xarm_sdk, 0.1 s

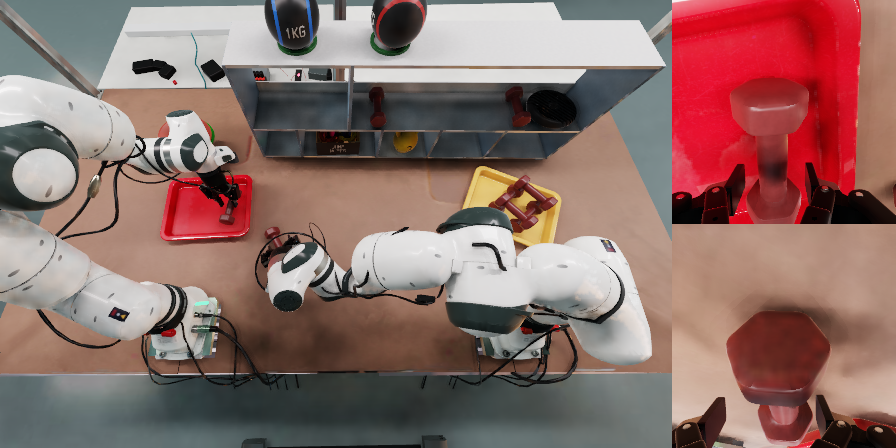R 219 231 37, 62 26 -74, -48 87 -10, 77. L 367 434 49, -34 -8 -94, -10 -99 12, 54. Camera -46 20 935, 35 1 -94, 0 -100 -1
right.set_servo_cartesian([218.9, 230.6, 37.5, -172.6, 41.9, -146.3])
right.set_gripper_position(743)
left.set_servo_cartesian([367.2, 433.7, 48.5, 172.9, 19.4, -8.1])
left.set_gripper_position(526)

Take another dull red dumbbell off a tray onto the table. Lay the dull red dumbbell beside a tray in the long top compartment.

right.set_servo_cartesian([223.3, 245.3, 29.6, -173.9, 42.1, -146.0])
right.set_gripper_position(736)
left.set_servo_cartesian([372.0, 433.9, 34.3, 173.0, 19.0, -8.4])
left.set_gripper_position(525)
